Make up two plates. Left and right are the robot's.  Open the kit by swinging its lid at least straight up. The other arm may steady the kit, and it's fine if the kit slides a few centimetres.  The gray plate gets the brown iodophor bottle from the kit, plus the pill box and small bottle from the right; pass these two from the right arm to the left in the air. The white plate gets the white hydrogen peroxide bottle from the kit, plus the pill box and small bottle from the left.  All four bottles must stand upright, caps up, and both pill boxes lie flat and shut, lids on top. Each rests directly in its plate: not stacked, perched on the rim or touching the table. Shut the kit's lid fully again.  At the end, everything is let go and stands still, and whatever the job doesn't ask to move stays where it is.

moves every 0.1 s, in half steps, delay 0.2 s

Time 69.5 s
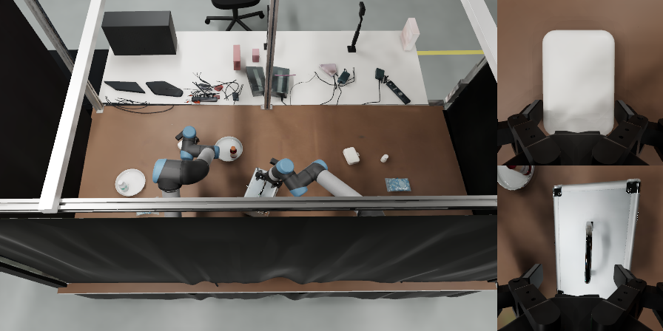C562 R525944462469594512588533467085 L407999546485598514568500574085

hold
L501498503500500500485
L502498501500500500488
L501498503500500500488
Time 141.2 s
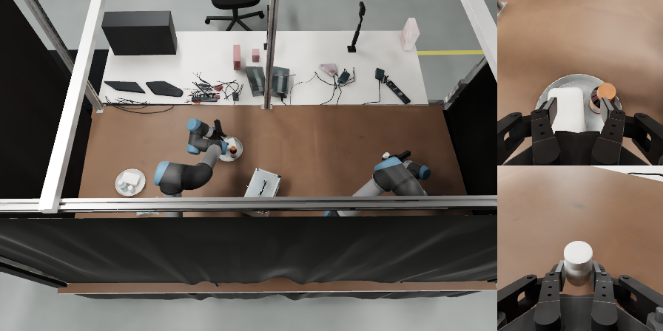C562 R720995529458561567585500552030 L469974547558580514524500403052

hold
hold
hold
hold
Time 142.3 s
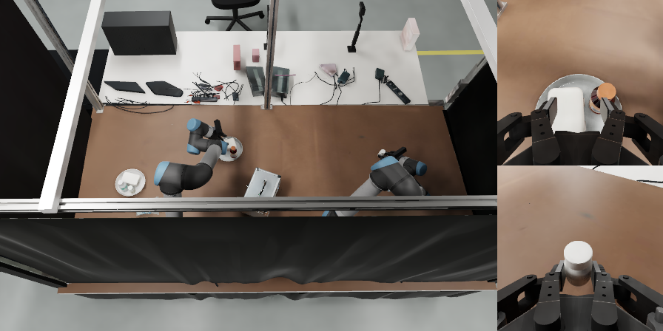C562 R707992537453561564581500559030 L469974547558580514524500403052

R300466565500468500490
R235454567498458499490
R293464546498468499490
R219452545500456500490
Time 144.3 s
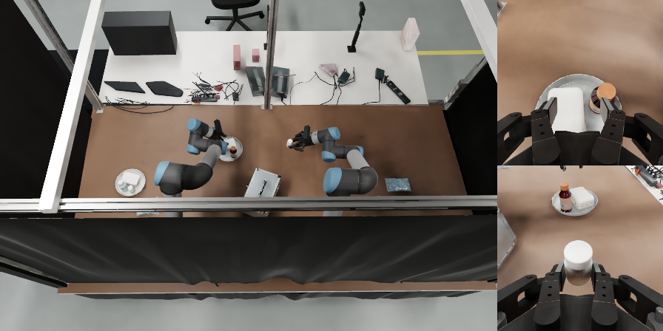C562 R559966534422562509512500599030 L469974547558580514524500403052

R365472407500476500490
R405480432500482500490
R444488458500490500490
R470494477
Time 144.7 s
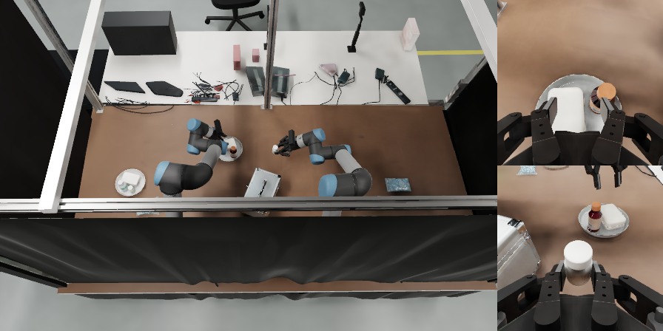C562 R540963522421562500500500600030 L469974547558580514524500403052

R486498489
R491498495
R497500498
hold
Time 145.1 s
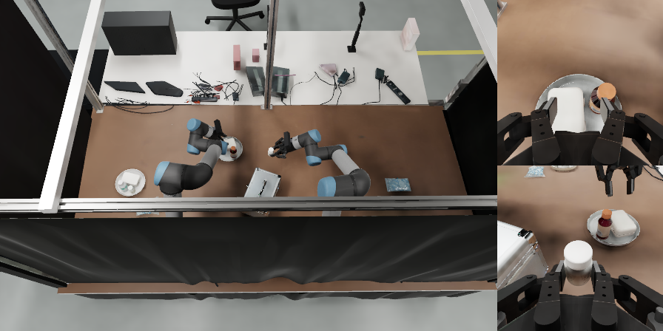C562 R537962519421562499498500600030 L469974547558580514524500403052

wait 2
L529486495500504500500
L602450476500510500500
L698400441501520498500
L685406445501518498500
L749370405501524498500
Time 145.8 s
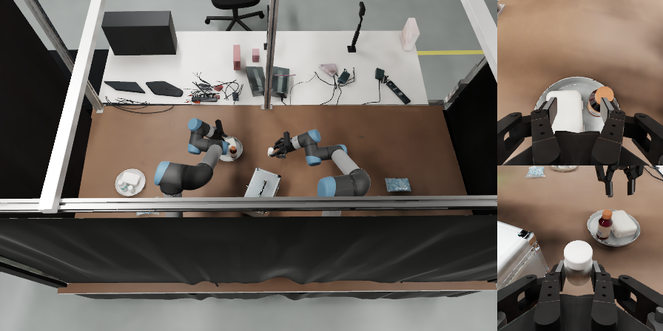C562 R537962519421562498498500600030 L475971545558580512521500402052

L692398421501520498500
L728374385500524496500
L673402407501518498500
L686392385500520496500
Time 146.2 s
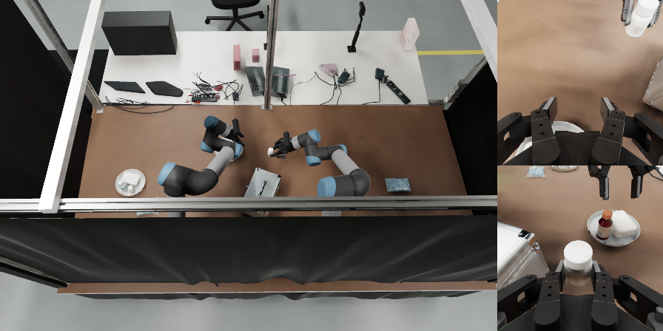C562 R537962519421562498498500600030 L501958536560580507512500401052

L658406393500518496500
L617428417501514498500
L578450442501510498500
L542470467
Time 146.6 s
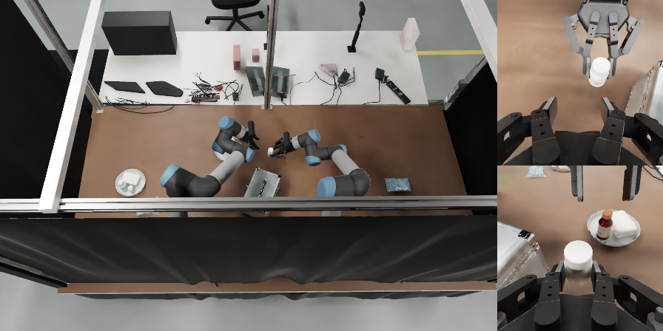C562 R537962519421562498498500600030 L522946523561579503505500400052

L522482483
L512490491
L508492495
L505494496
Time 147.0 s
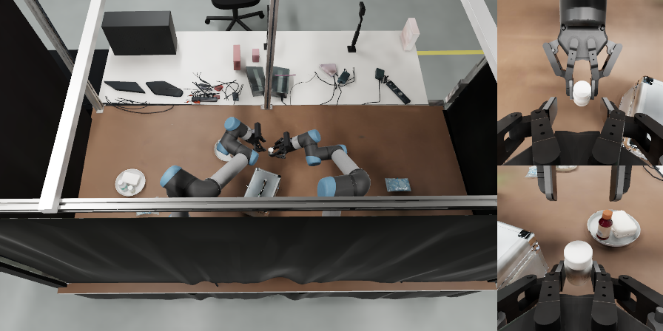C562 R537962519421562498498500600030 L527943520561579501502500400052

L504494498
L504494498
L504494498
L504494498
L504496498
L503496499
L503496499
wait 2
L507506500
L513516498
L517522499
L520530498
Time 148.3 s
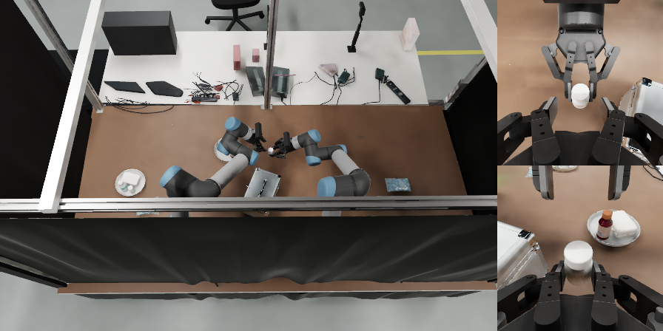C562 R537962519421562498498500600030 L528943519562579501502500400052

L520532498
L518534497
L515532498
L515530498
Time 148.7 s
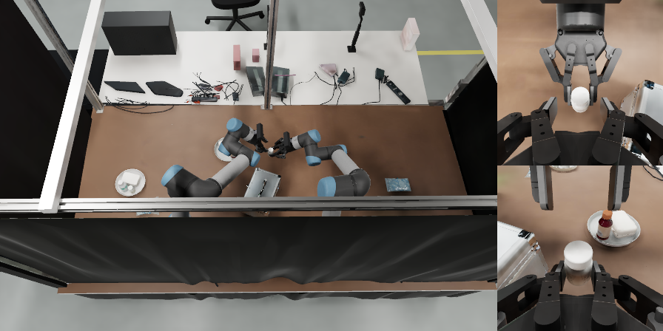C562 R537962519421562498498500600030 L530945519562579502502501400052

L513528498
L513526498
L513526498
L510524499
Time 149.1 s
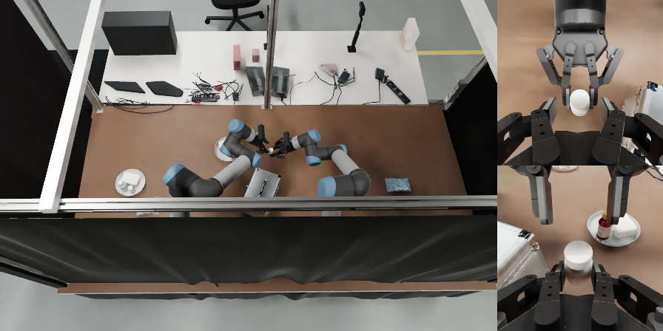C562 R537962519421562498498500600030 L532947519562579502502501400052

L508524498
L507522500
L507522500
L506520499
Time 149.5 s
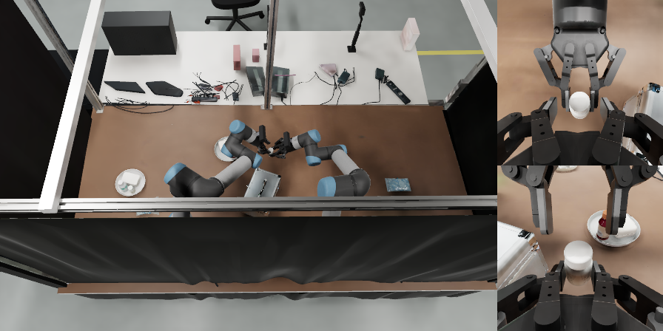C562 R537962519421562498498500600030 L533949519562579502502501400052

L506520499
L506518499
L506518499
L506518499
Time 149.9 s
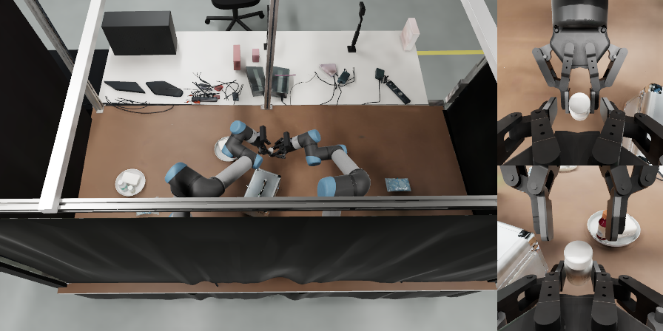C562 R537962519421562498498500600030 L534950519562579502502501400052

L503518499
L503518499
L503518499
L503518499
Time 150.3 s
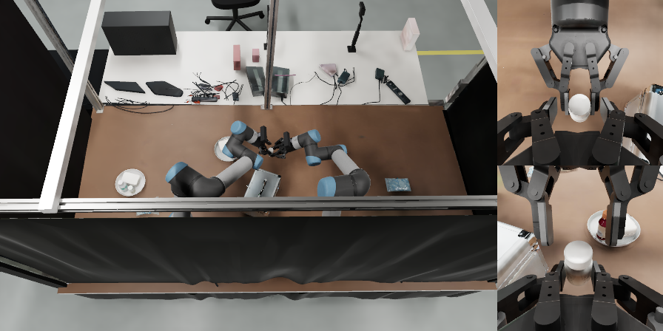C562 R537962519421562498498500600030 L535951519562579502502501400052

L504518498
L504518498
L506518499
L503516499497500501460
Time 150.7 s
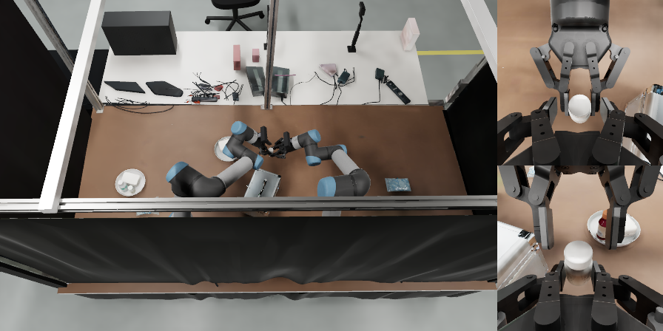C562 R537962519421562498498500600030 L535951519562579502502501400052

L503514499497500501460
L501512498499500502460
L500510500
L500510500500500500470
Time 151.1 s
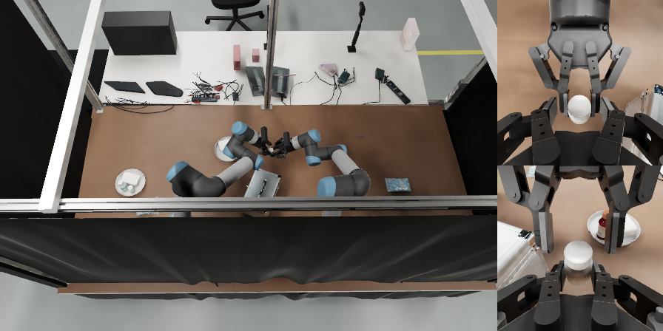C562 R537962519421562498498500600030 L536952519562579501502500400043

L500508500500500500485
L500508500500500500486
L500508500499500502486
L498508499
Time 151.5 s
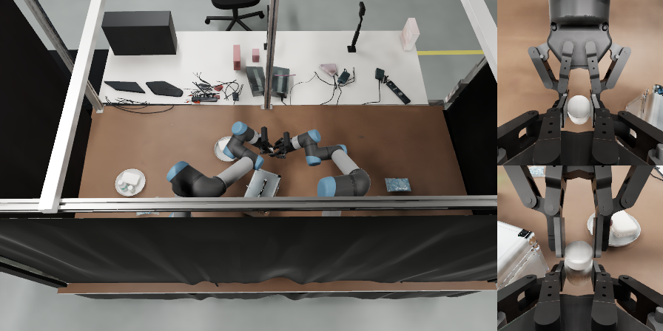C562 R537962519421562498498500600030 L536952519562579502502500400027

L498508499
L498508499
L500508500
L500508500
L500508500
L500508500
L500508500
L498508499
L498508499
L500508500
L500508500
R498498499500500500523 L500508500
R498498499500500500523 L498508499
R498498499500500500523 L498508499
R498498499500500500523 L498508499
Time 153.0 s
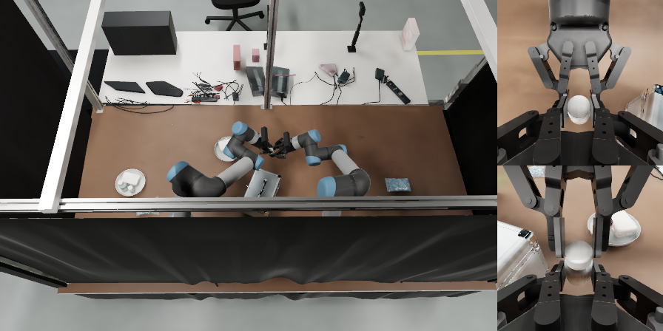C562 R537962519421562498498500600030 L536952519562579502502500400027

R500498500500500500516 L500508500
L500508500
L500508500
L500508500
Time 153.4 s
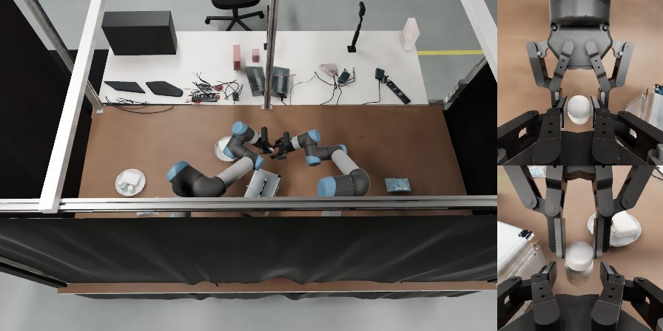C562 R536962519421562498498500600053 L536953519561579502502500400027

L500506500
L498506499
L498504499
hold
R516488501
R532474501
R550448503
R564426502
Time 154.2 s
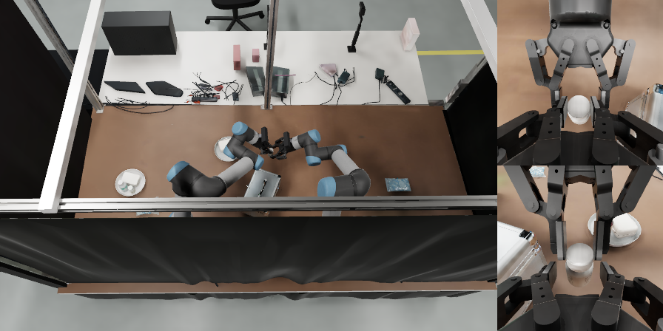C562 R537961519421562498498500600053 L536953519561579501502500400027

R562430503500500500532
R556440501500500500532
R539460501500500500532
R525476501500500500532
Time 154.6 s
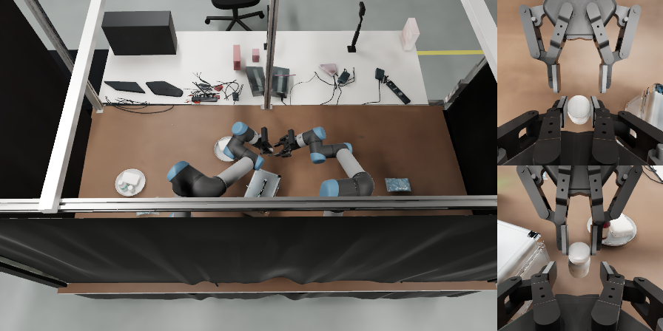C562 R544953519421562498498500600053 L536953519561579501502500400027

R513486501500500500518
R508494502
R503496502
hold
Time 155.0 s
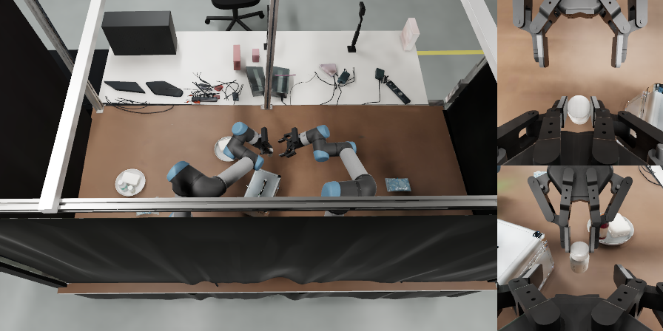C562 R547951519421562498498500600085 L536953519561579501502500400027

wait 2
L479502511500496500490
L427508535500492500490
L349518562500484500490
L264528582500476500490
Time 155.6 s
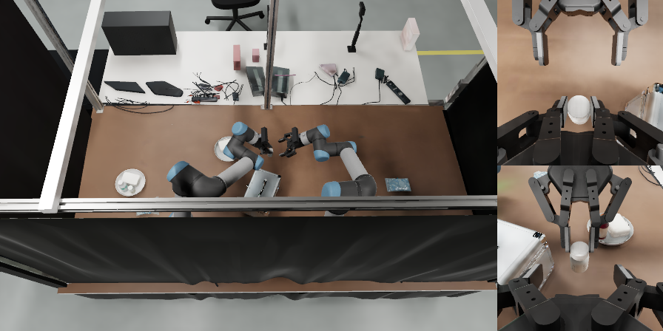C562 R547950519421562498498500600085 L534954519561579502503500400027

L291524568500478500490
L242526569500474500490
L305518546500480500490
L264520540501476498490
